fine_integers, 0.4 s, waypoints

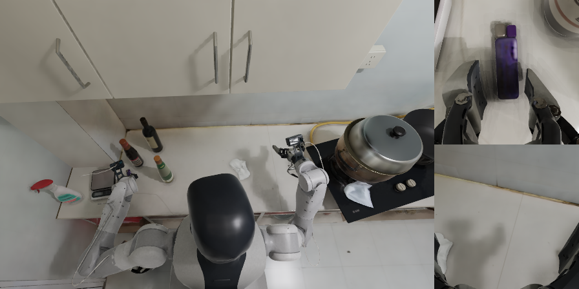R 457 -341 260, 93 25 -26, 27 -96 2, 126. L 403 501 17, 57 28 -77, 44 -90 0, 41. Camera -102 -12 1220, 50 0 -86, -3 -100 -2
45740,-34077,25987,-23526,-3374,-18149,12620,40286,50113,1735,-27461,-6403,-9770,4121

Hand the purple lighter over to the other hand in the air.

45740,-34077,25987,-23526,-3374,-18149,12620,40208,50090,1723,-27454,-6370,-9786,0
